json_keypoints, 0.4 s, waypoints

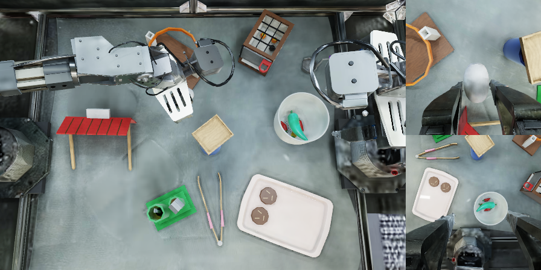R 18 -224 371, -1 35 -94, 100 4 0, 65. L 116 30 160, 9 -25 -96, -93 -38 0, 35. Camera -122 -7 845, 21 -2 -98, -1 -100 2
{"right": {"points": [19.7, -266.3, 483.0, -24.1, -225.7, 370.7, 60.6, -222.2, 370.9]}, "left": {"points": [104.3, 59.7, 275.3, 90.0, 19.8, 159.6, 141.3, 40.6, 159.4]}}

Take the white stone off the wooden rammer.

{"right": {"points": [19.9, -266.3, 482.9, -24.0, -225.6, 370.6, 60.8, -222.1, 370.8]}, "left": {"points": [112.4, 70.2, 176.4, 102.1, 30.7, 61.4, 143.8, 46.2, 60.9]}}
